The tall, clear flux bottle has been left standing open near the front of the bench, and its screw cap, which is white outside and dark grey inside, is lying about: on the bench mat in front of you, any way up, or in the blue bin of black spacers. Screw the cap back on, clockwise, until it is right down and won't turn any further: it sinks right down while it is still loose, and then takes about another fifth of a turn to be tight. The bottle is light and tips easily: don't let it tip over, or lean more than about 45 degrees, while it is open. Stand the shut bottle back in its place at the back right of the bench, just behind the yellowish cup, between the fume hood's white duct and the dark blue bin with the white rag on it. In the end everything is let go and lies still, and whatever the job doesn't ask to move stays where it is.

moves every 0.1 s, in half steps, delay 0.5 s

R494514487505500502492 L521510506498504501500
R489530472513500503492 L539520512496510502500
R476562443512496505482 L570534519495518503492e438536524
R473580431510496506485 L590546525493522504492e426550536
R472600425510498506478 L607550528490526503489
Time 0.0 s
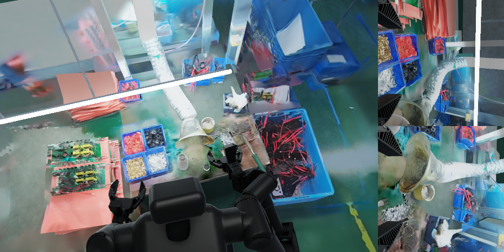C566 R531790352477560577596499529108e580770236 L427786316506525597600497495108e425736176

R472606425512498507484 L609550531490526503492
R472620425512498507481 L607548532493526504491
R475622430514498506487 L607548532493526504493
R475622441512500505484 L604548531492526502491
R478616451512500505489 L603546532492524502493e498572572
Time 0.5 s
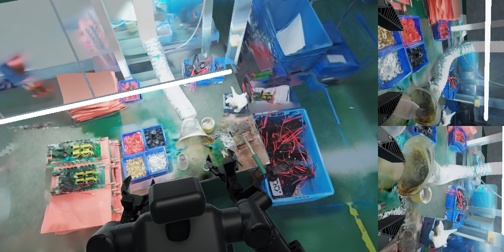C566 R528797346476545586596498528090e585757219 L442794319517531594598500482102e417743181

R483590466509500505489 L579536526495518503494e497556562
R489570474505500502493 L559524520497514504500
R493532490e493522521 L529514510499508503500
R495512498e507508514 L509504505
R496498502
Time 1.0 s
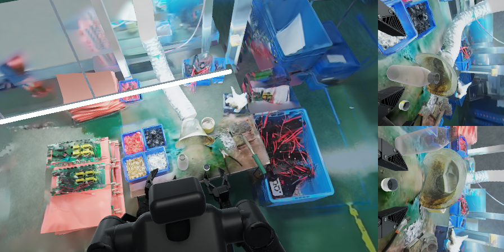C566 R522824331473530591596499529065e578757213 L469808326537540584592500460089e416761194

hold
hold
hold
hold
hold
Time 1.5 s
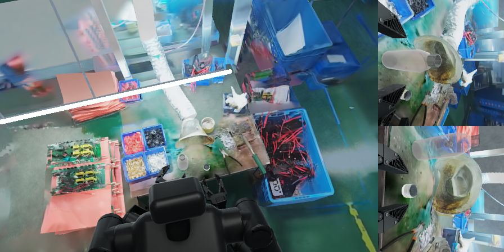C566 R520835326472526593596500529057e572764217 L479812329543542580588500453085e416768202

hold
R497508513 L507508514
R494518525 L511516528
R487522542 L518524547
R483526551 L524532557
R483520553e495530549 L525528555e508536563
R484514550e501526548 L526524548e500528560
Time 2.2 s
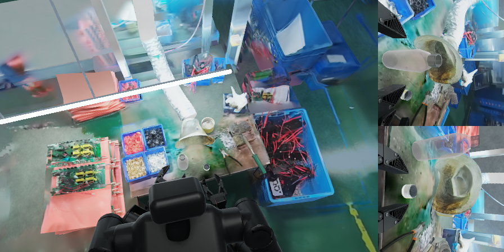C566 R520836326472526593596500529057e572764218 L479813330543542580588500453085e416769204

R487508537 L519516535
R490504525 L514512524
R495504512500500500465 L506506513499500498460
R495502504500500500465 L504502503499500498460e492502511
R496502500500500500474 L500500500500500500465e490500507
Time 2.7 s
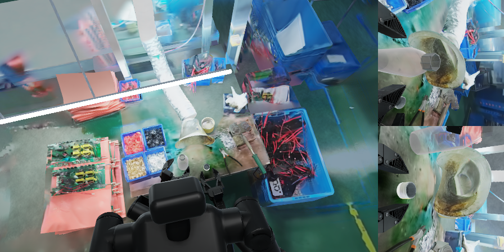C566 R517841337473526593596500528057e570770225 L484819341543542580588500453085e420776214

R496500500500498500489 L500500500500500500484
R497500499500498500489e507500505 L500500500498500501487
R497500499500500500489 L500500500498500501487
L500500500500500500487
hold
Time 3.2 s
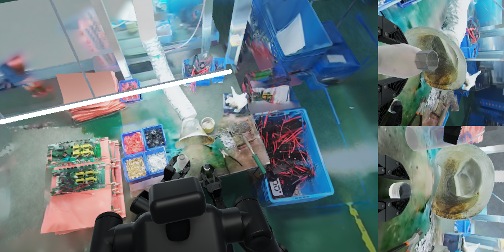C566 R516842341473526593596500528034e569773229 L487821345543542580588500452057e420779220

hold
hold
hold
hold
hold
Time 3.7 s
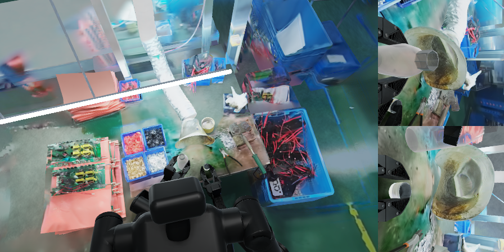C566 R516842341473526593596500529034e570772230 L487821346543542580588500452055e419779220

hold
R498474501504494494490 L502490499
R496450500508490485490 L502482499
R493420499520482472490 L500464500
R488408499528474462490 L500452500e483500506
R489412501539470452490 L501454502e480500510
R488422499548470448490 L502460504
R488436499551468444490 L502476504
R487438502551466441490 L502486504
R489438505554468442490 L501494502
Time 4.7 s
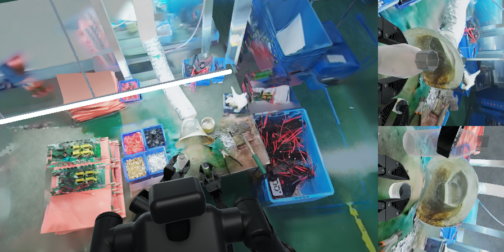C566 R514831341466521592591481538034e577769229 L486818345543543579588500453055e419779220

R488438503558470445490 L501494502e487500511
R488442503559472447490 L502494504e484500512
R488444503562474449490 L500492504
R487444504567476454490 L501494502
R487448504567478456490e526482543 L501496502
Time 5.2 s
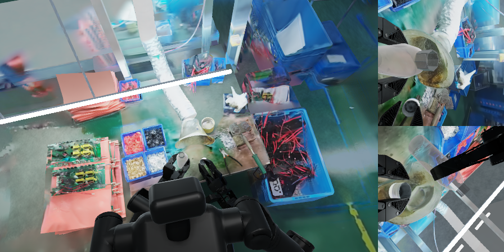C566 R510813340446504584553424538034e591762236 L487812345543543580588500452055e417778221

R487450504572480460490e518488540
R483452502574480464490
R483458502574484468490
R484458503577484471490
R479466503574484475490 Le488500508
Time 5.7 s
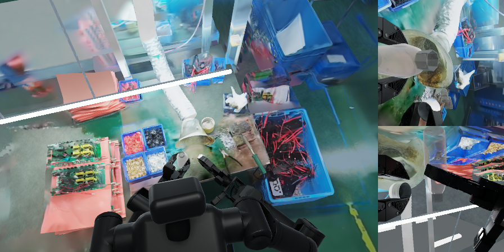C566 R506799340425491566504400492034e599757245 L487812345543542580588500452055e415778222

R475468508572486478490 Le487500509
R464476509567488483490
R456480510565490486490
R441490511556492491490
R433498513547494495490
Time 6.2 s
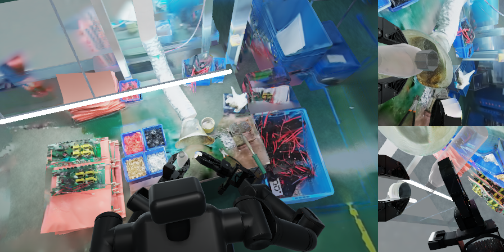C566 R501787339411480540483432428034e600758254 L487812345543542580588500452055e415778223

R441500511533496499490
R452500510523498502490
R474500506512500501490
R490500503
R501500502
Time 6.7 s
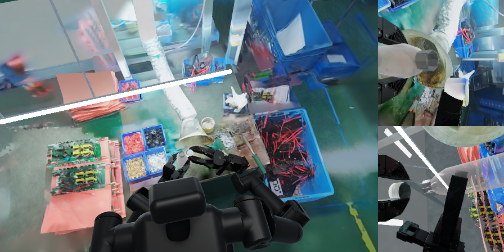C566 R490784340404477517486486402034e591767262 L487812345543542580588500452055e413778224

hold
hold
R500506504
R501512506
R500518504
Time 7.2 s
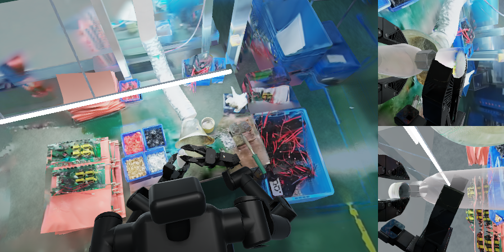C566 R482784341404475512487500401034e582773266 L487811345543542580588500452055e413778224

R497522504
R497524504
R498520501
R500518500
R501512502
R501506502
hold
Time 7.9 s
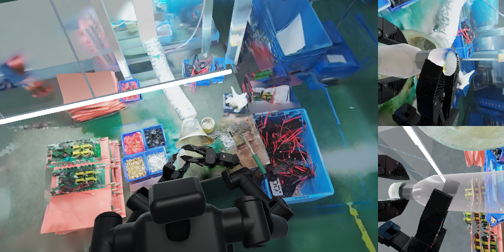C566 R482788343404475513487500401034e580774267 L487811345543542580588500452055e413778224

R500500500501500502523
R500500500501500502523
R499498503500500500519
R500498500500500500508
hold
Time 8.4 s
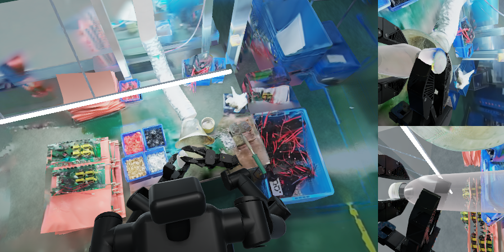C566 R482791342404475513487500401034e577775267 L487811345543542580588500452055e413778224

hold
hold
hold
hold
hold
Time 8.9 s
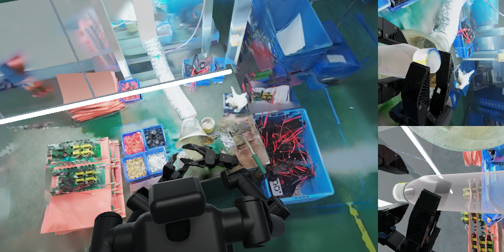C566 R482791343404474512487500401055e577775268 L487811345543542580588500452055e413778224

R513502498
R526504498
R532508498489500492500
R533506495480500486500
R519498493467498474500 L499512498
R504492494456498466500 L499526498
R494484492456498459500 L501542497e494500505
R488486490454498456500 L503550496e494500505
R487486491462500450500 L501538497
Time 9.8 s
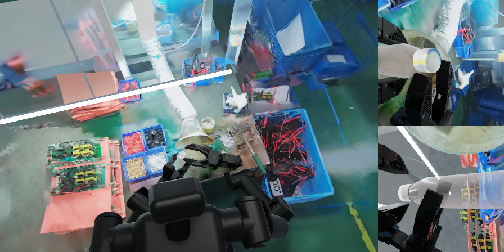C566 R487792343404478514486495401055e582772267 L487811345543542580588500452055e413778224

R489488496471500445500 L501522497
R490488498479500443500 L502510499
R489488505485500443500 L502506499
R487488506489498445500
R485486510492498448500
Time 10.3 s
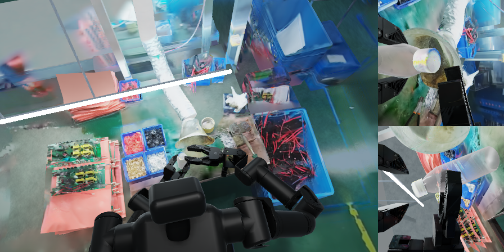C566 R488793342403520517476460411055e602754272 L486819345543542580588500453055e412778224

R486488513497498453500
R487492511497496457500e431456609
R491500509495498453500e437428607
R498506510496500446500
R495508507495498440500
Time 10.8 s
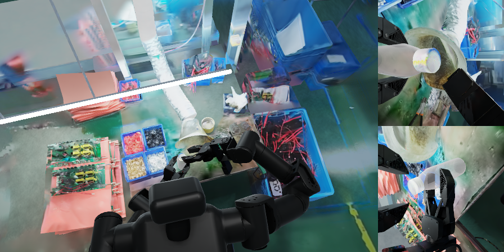C566 R487795341428569510452461422055e596748294 L486821345543542580588500453055e412778224

R495510507494498434500
R497508508496498446500
R501504511499498461500
R503502510500498478500
R498500505501498493500
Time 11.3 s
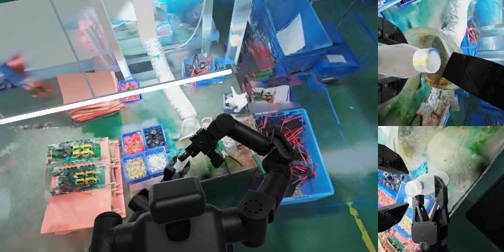C566 R485795341466594504438480424055e577738320 L487821345543542580588500452055e412778224

R504500503
hold
hold
hold
hold
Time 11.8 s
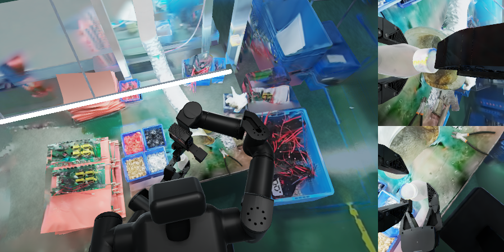C566 R484796342500600500435500424055e556725332 L487821345543542580588500452055e412778224

R500512500
R498524501
R497528499
R496524497
R496518497
R496510497
R497510499
R497512499
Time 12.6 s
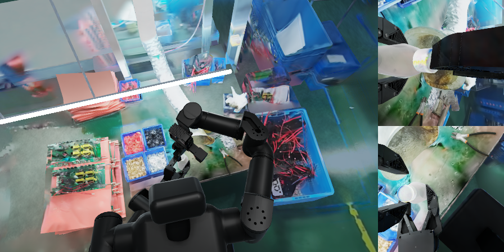C566 R485799342500600500435500424055e555726332 L487821345543542580588500452055e412778224

R497514499e498498501
R496514500e498498501
R499510503
R497504499502500499467
R499502498500500500467
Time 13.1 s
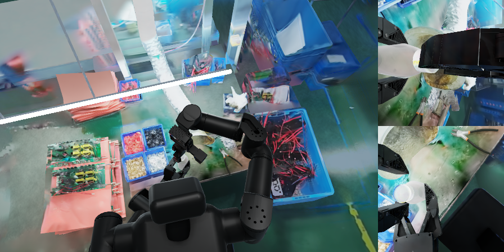C566 R485803342500600500435500424055e555728331 L487821345543542580588500452055e412778224

R499502498500500500474
R500502500500500500490
R500502500500500500490
R500502500500500500490
R500502500500540500490
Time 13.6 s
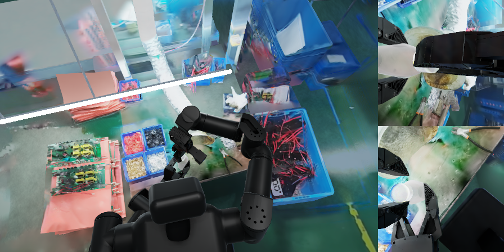C566 R484805342500600500435500424041e555729331 L487821345543542580588500452055e412778224

R500502500500580500490
R505502497500592500490 L505502497
R505502496500592500490 L505502497
R505502496500592500490 L505500497
R505502496500592500490e531516482 L503500496
R503502496499584503490e515508490
R504502498500578500490
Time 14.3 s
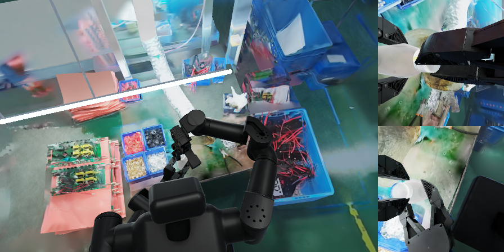C566 R483805343500600500412500453033e561731329 L486821346543542580588501453055e412778225

R501500497500576500489
R497502495498574501488
R494502492499572503488e464498513
R492500493501572502490e453484523
R496498495502538499490
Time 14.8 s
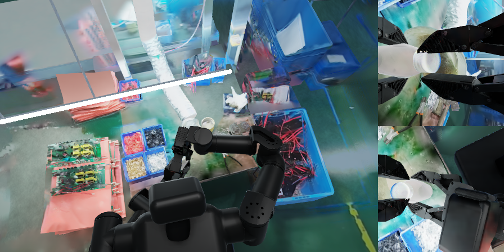C566 R484805343500600500406500534034e570736325 L487821345543542580588500452056e412778225

R496498495500506500490
R496500497
R496500497
R496500497
R496500497
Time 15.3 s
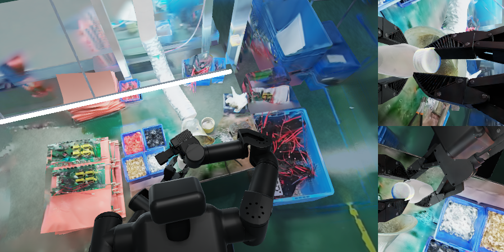C566 R485805343500600500447500585034e563739326 L487821345543542580588500452056e412778224

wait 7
R499498498500500500525
R499498498500500500525
R500500500500500500520
R504500503500500500508
hold
hold
hold
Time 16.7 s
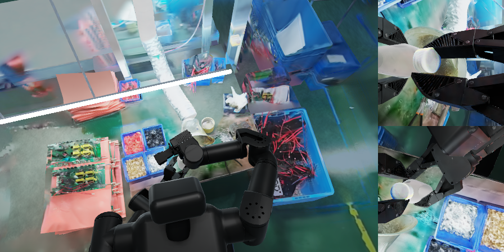C566 R484805342500600500447500585044e562738326 L487821345543542580588500452055e412778224

hold
R501490502499502503500
R500480500498502505500
R504478498494508525500
R506480499491512545500e599532443
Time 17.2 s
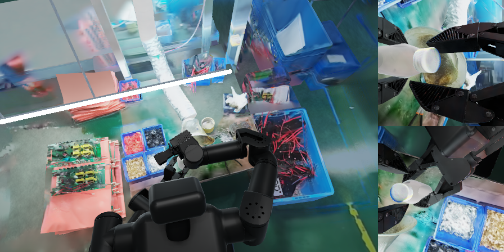C566 R484805342500600500447500585057e563739326 L487821345543542580588500452055e412778224

R515490499486518558500e622550404
R516492501484520563500
R521504497479526562500
R520506499475530559500
R515514499469532551500
R512520501466532544500
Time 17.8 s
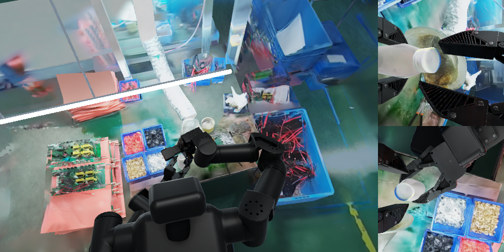C566 R484801342476597496453492588057e575743318 L487821345543542580588500452055e412778224

R496526497475522526500
R485532496487512511500
R474520493495504507500
R479516493
R487510497500500500465
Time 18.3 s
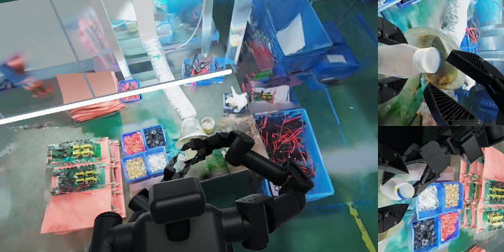C566 R485800342428569491480493598057e595753291 L487821345543542580588500452055e412778224

R495504498500500500465
R498500501500500500473
R499500498500500500489
R500500500500500500489
R500500500500500500489
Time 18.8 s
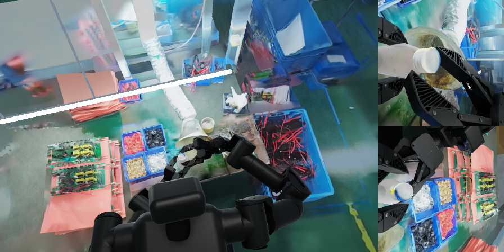C566 R482805342422561491488500599053e594758286 L487821345543542580588500452055e412778224

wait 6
L500500500500500500531
L500500500500500500531
L500500500500500500525
L500500500500500500510
hold
hold
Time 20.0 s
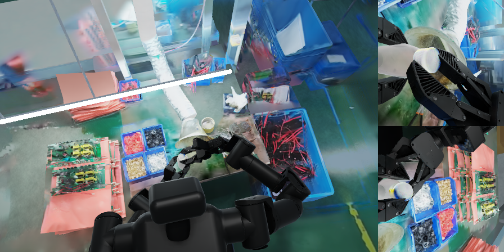C566 R482805342422562491489500599034e593759286 L487821345543542580588500452057e412778224

hold
hold
hold
hold
L494494487
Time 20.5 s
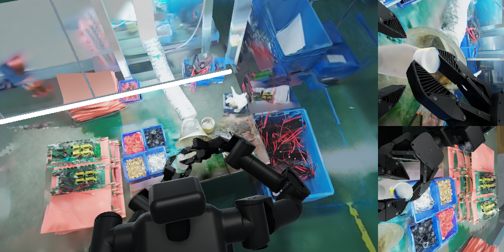C566 R482805342422562491489500599034e593759286 L487821345543542580588500452085e412778224

L486488476
L474476455
L466468439
R507478501 L464464431
R514454502 L465464433
R537430511502504499490 L472472447
R554416516502508499490 L479480461
R586434520502520499490 L489488481
R607456523502528499490 L496494495
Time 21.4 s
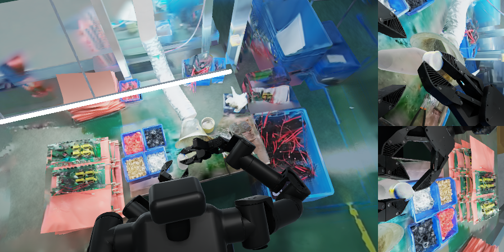C566 R482805342422562491489500599034e594758286 L481816335543542580588500452085e406773216

R623476520501532497490
R625480519499534498490
R620486521499536498490
R612488529499536498490
R595488549497536499490
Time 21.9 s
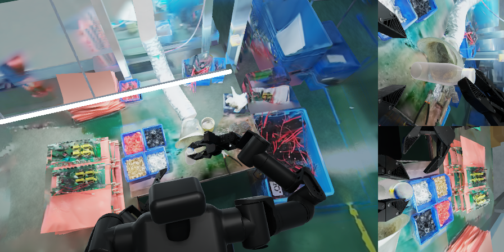C566 R495788345421561499499500600034e603748281 L476811325543542579588500452085e398764208

R583488569498538501490
R558488596501538502490
R539492612503538501490e499494556
R517492621502536499490e496492578
R506496622501536497490
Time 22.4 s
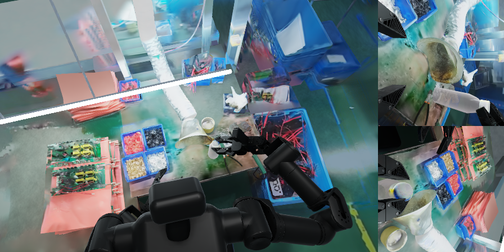C566 R524783352425562523530500595034e613737263 L476811326543542580588500452085e398764208

R483488624503536501490
R468484625504538503490
R453486623504532503490
R446490622502526504490
R442500618502518504490
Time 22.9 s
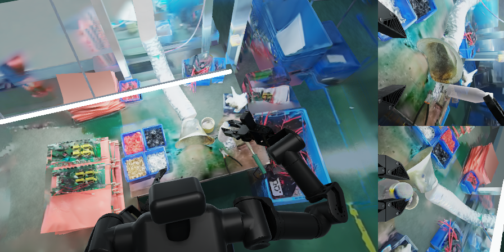C566 R537783378438562548562500579034e610740271 L476811326543542580588500452085e398764208

R437508611501510502490
R447522588501506502490
R456530569
R476552538
R486560518
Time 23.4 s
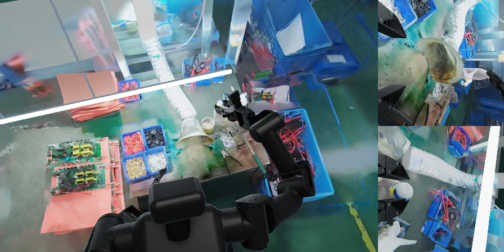C566 R530784409456562565583500556034e593752295 L476811326543542580588500452085e398764208

R495564504
R496568497
R498548496
R498528496
R498510501
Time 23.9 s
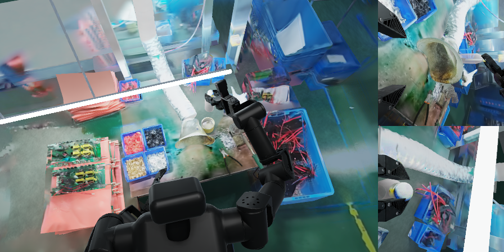C566 R520793427458561567585500553034e579754308 L476811326543542580588500452085e398764208

R497508499
R497506499
hold
hold
hold
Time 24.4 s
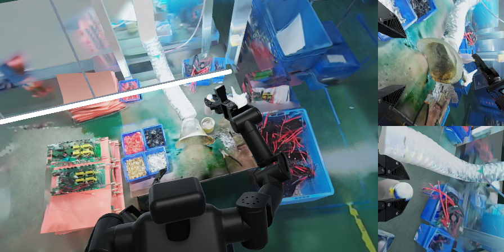C566 R520804427458562567585500553034e577757306 L476811326543542580588500452085e398764208

hold
R500500500500500500526
R500500500500502500526
R500500500500502500521
R500500500500500500508
hold
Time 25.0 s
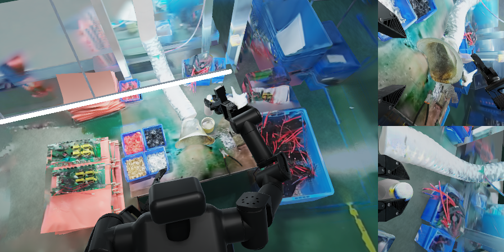C566 R520805427458562567585500553034e576758306 L476811326543542580588500452085e398764208

hold
hold
hold
hold
hold
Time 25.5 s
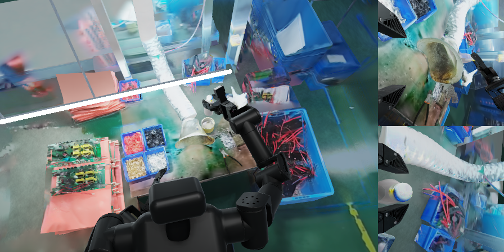C566 R520805427458561567585501553058e577758306 L476811326543542580588500452085e398764208

R506490490
R511482481
R520470468
R525464456
R533450448
R536442442
R540432440
R541428438
R533440453
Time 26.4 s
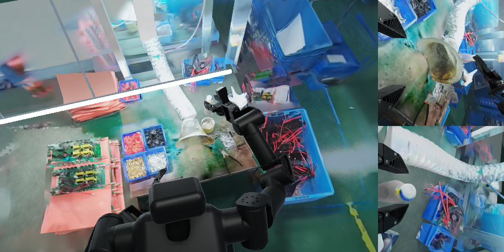C566 R523799421458561567585500552058e582757302 L476811326543542580588500452085e398764208

R525456465
R511480481
R504494494
hold
hold
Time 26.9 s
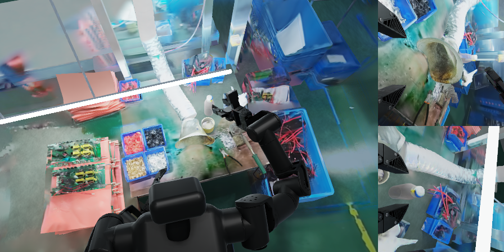C566 R532785408458562567585501553058e592754294 L476811326543542580588500452085e398764208

hold
hold
hold
hold
hold
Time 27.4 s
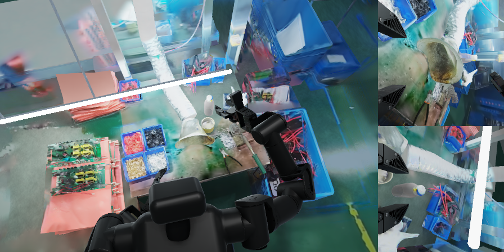C566 R534781405459561567585500552058e595753292 L476811326543542580588500452085e398764208

hold
hold
hold
hold
hold
